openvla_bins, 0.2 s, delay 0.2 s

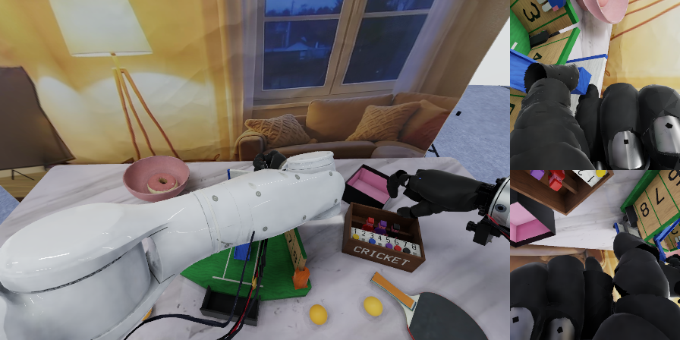R 302 70 488, -47 60 65, -9 70 -71, 29, tips -57 -111 191, -46 -150 201, -50 -116 104, -25 -109 113, -14 -106 107. L -2 29 608, -68 42 60, 19 -69 70, 14, tips -15 125 205, -5 135 202, -23 116 122, -2 109 119, 11 106 111. Camera 619, -2 -72 -69

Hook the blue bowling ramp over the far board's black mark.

128 128 128 128 128 128 87 128 128 128 128 128 128 128 128 128 128 128 128 128 128 128 128 131 132 130 129 129 0 128 128 128 128 128 128 128 128 128 128 128 128 128 128 128
